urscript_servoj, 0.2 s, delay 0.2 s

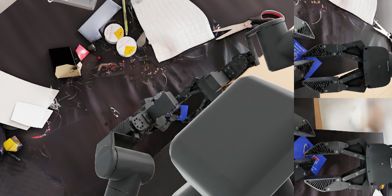R joints -22 -67 81 -110 -21 -10 22, 186 -71 20, -2 83 -56, 100 0 -4, 46. L joints 2 29 -50 -123 -26 41 -52, 220 -68 22, 1 -67 -74, -100 2 -4, 46. Camera 138 91 1028, 14 -11 -98, -60 -80 0
servoj([-0.3760, -1.1774, 1.4168, -1.9172, -0.3730, -0.1679, 0.3753]) # right
rq_move(147) # right
servoj([0.0414, 0.5005, -0.8650, -2.1382, -0.4534, 0.7072, -0.9058]) # left
rq_move(145) # left

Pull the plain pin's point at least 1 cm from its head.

servoj([-0.3739, -1.1692, 1.4183, -1.9050, -0.3706, -0.1717, 0.3761]) # right
rq_move(148) # right
rq_move(148) # left
